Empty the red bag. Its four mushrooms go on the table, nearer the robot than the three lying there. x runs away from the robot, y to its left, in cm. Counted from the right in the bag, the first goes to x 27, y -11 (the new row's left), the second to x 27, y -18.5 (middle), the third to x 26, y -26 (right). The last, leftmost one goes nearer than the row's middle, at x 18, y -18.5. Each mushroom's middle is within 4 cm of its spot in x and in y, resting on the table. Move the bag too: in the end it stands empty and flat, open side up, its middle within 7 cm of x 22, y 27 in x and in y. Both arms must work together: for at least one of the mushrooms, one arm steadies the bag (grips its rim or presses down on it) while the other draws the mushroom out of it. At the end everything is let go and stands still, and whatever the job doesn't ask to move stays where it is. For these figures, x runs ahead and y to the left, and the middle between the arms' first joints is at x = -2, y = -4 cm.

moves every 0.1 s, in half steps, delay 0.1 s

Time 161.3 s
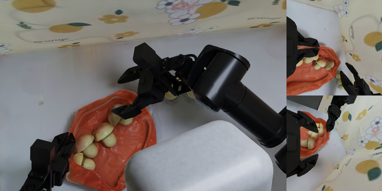C577 R478745303422562490513532594093e590706261 L448756280517569570597500476001e415671162

R502492490486534502500
R504494488486534502500
R503496490484534500500
R503496490484534498500e453516438
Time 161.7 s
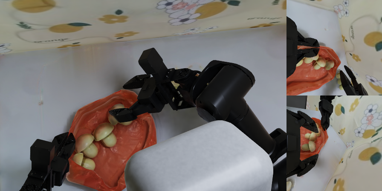C577 R479745301423563504538541583093e582712246 L448756280517569570597500476001e415671162

R505494495486534498500e448510442
R507496493486534496500
R505496491484534496500
R507498493484532496500
